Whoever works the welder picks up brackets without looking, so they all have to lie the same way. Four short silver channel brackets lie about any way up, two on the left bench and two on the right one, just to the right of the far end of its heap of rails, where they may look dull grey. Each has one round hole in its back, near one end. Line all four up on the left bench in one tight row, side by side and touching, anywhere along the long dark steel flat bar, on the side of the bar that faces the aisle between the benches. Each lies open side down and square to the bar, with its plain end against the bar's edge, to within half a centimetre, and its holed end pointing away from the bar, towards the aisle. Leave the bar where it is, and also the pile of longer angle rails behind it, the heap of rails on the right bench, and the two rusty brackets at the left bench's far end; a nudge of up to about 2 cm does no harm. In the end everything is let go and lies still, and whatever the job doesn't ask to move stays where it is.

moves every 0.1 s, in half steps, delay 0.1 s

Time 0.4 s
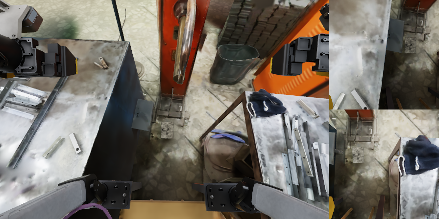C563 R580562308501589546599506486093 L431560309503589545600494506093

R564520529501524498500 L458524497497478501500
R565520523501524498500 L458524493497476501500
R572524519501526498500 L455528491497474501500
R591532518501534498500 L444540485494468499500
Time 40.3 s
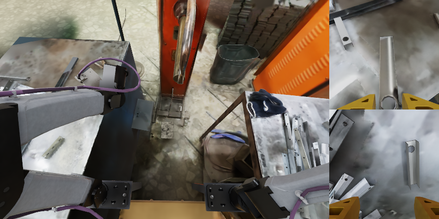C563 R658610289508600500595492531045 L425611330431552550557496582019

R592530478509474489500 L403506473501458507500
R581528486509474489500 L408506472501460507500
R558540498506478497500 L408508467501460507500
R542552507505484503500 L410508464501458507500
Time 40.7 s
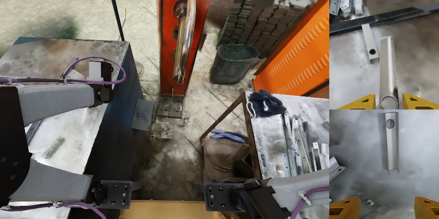C563 R668612283512599501591488539045 L411613328423552537540495591019

R532558513505490507500 L416508462499462506500
R525548512506492506500 L425510463498466508500
R522534510505494503500 L438512463498470508500
R522520510507496499500 L448514466498474508500
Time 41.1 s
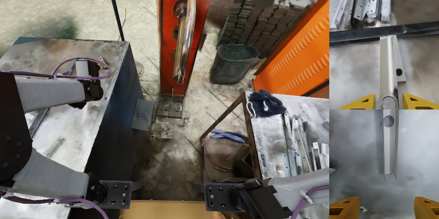C563 R669617284510600500590491543045 L399616325418552524525496597019

R522518510507498499500 L455510470498478508500
R522518510507498499500 L468504475500482509500
R520518509507498499500 L479504484501488507500
R517518507507498499500 L486508488502490508500
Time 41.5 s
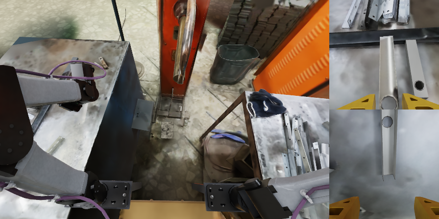C563 R670617284510599501590490543045 L395618322417553517519497598019

R511516504 L487510490502492508500
R505508503 L485512490502492508500
R503502504 L486512488502492508500
L485514485502492508500
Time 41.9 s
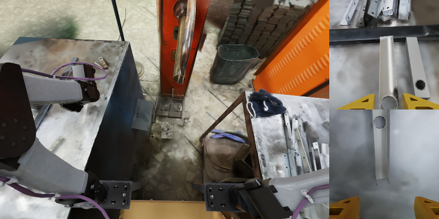C563 R672619285510599503590490543045 L394620323417553517518496598019

L488514484501492507500
L488510480498494508500
L489506478498494508500
L489504478498494508500
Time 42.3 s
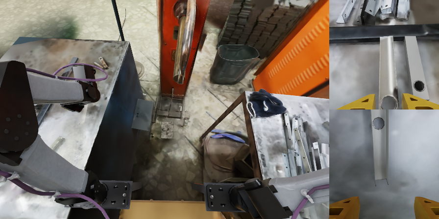C563 R672619285510599504589489543045 L394621324417552518518494598019

L491504475496494507500
L492506473494494506500
L493506476494494506500
L494502485497496505500
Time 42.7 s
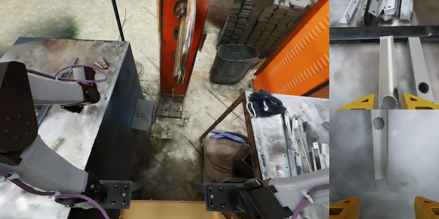C563 R672619285510599504589489543045 L393622322415551516517496599019

L497500494
hold
hold
hold
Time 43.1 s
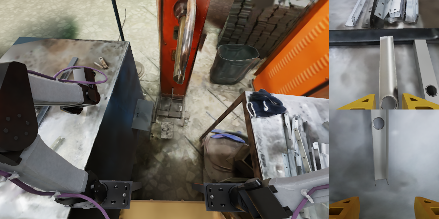C563 R672619285510599504589489543045 L393622321414549515515496599019

hold
R498516499497500505500 L500512500499500502500
R497530501495500509500 L498522499500500504500
R496544500494500510500 L497530501500498504500
R488548498494500515500 L496526503502500505500
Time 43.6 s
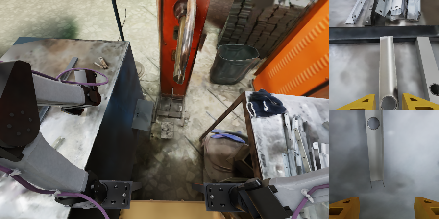C563 R673622285509600503590490543045 L393626320414549514515498599019

R487538495493500512500 L496514507503500506500
R490530497495500509500 L495506509504500505500
R490522494496500507500 L495506509
R490522494497500505500 L494508506
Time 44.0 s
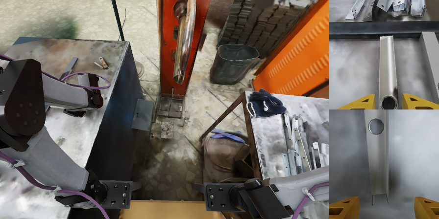C563 R673627285506600502590494544045 L392627321412545514514497599019

R491522495 L494508506
R491526495 L498510503
R490532494497500505500 L501510503
R488536493496500507500 L503510504497504498500
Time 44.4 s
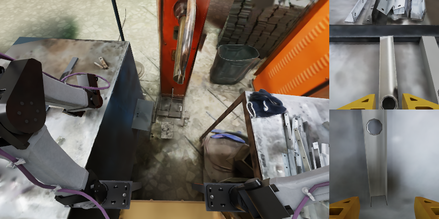C563 R674627286507600502590493543045 L391627321411544514513496599019

R485534494496500507500 L503510502497504496500
R483530493496500507500 L503510502496504495500
R483526493496500507500 L504510500496504495500
R484522491496500507500 L504510500496504495500
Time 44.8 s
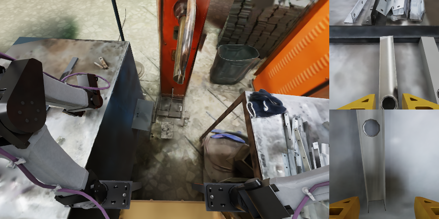C563 R674629286507600502590493544045 L391627321411544514513496599019

R484522491496500507494 L504510500497504496500
R484522491496500507494 L504508500
R485518494496500507488 L504508500
R491512495498500503488 L504508500
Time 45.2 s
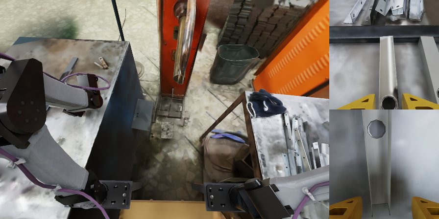C563 R672631285504600501590496544036 L391627321411544514514497599019

R495506497499500502488 L503508499
R497502496499500502488 L503508499
R500498500500500500488 L503508499
R500498500500500500488 L503506499
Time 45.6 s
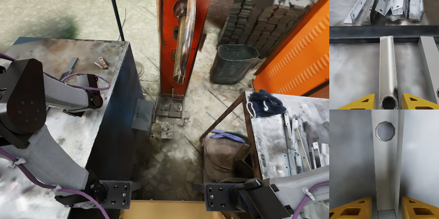C563 R672632285503600501590497544019 L391627321411543514514497599019

R500498500500500500490 L503506499
R500498500500500500494 L503506499
R500498500500500500494 L503506499
R500498500500500500494 L503506499
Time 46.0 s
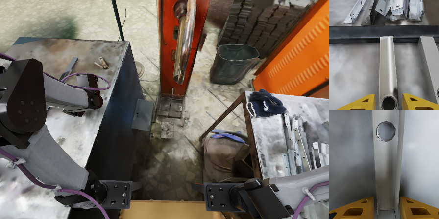C563 R672632285503600501590497544019 L391627321411543514514497599019

R500498500500500500504 L503506499
L502506501
L502506501
L502506501
L502506501
L502506501
L502506501
L503506499
L502506501
L502506501
L502506501
L502506501
R500470500 L497506501
R500442500 L495506502
R487418511502500501500 L493506501
R474408522504498500500 L493506501
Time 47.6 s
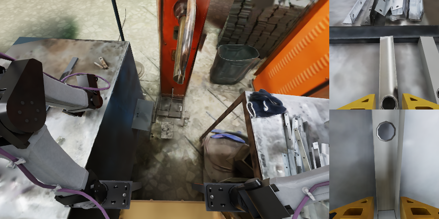C563 R673627285504600501590496544019 L390627322411544515515496599019

R460414523504498505500 L493506501
R442416539507496504500 L494506499
R434408553513496501500 L497506498
R426408559517496498500 L497506498
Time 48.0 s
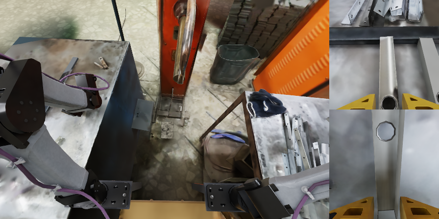C563 R667622289500600501589499546019 L390627322411544515515496599019

R437424543516498500500 L497506496
R433440538514498503500 L497506496497498498514
R428450538515500506500 L497506496497498498514
R415452542515498506500 L495498497499498502510
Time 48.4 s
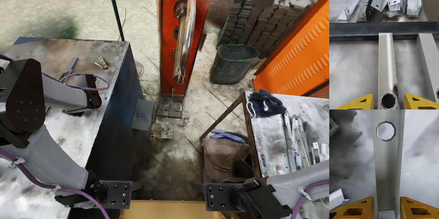C563 R658616296498600505587499549019 L390629322413547516516496599031

R433448538515498502500 L495492497
R434444541518498501500 L496492495498496503500
R430446539520500502500 L496494495
R417452538519498504500 L495492497
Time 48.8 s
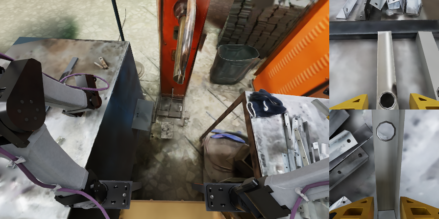C563 R647613300494600508586501552019 L390629322413547517516495599031

R437456536519500499500 L496494495
R437456538521498500500 L495494497
R435458535521500500500 L497494498
R419460535521498503500 L497494501
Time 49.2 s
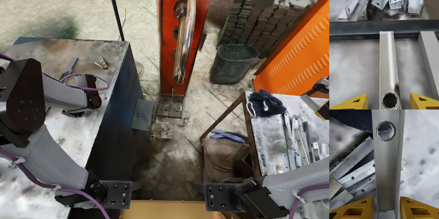C563 R636611304490599511584503554019 L390629322413547515516497599031

R434460532521498500500 L497494501
R433460529521498500500 L504492500
R431464526522500501500 L509490500
R415468521520498504500 L516490500
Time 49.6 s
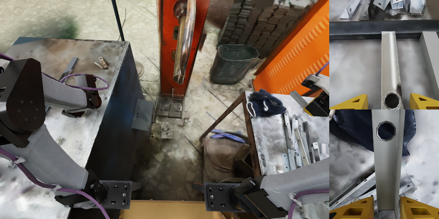C563 R624609306486598514583504556019 L390629321413547514514497599032

R432468524520498502500 L517490503
R433468522521498503500 L523486504
R429474517520498504500 L532482504
R412478510518498508500 L540480506
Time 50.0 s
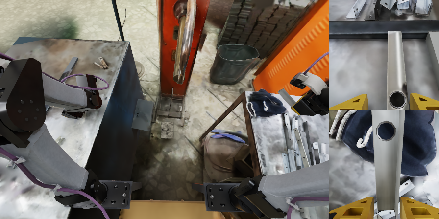C563 R613609307482597517581505559019 L391629320412546511512498599032

R430476514519498506500 L535480508504506500500
R431476512520498504500 L531460510504506500500
R427480508521498507500 L528442511507506499500
R412484502520498509500 L529424514509506500500
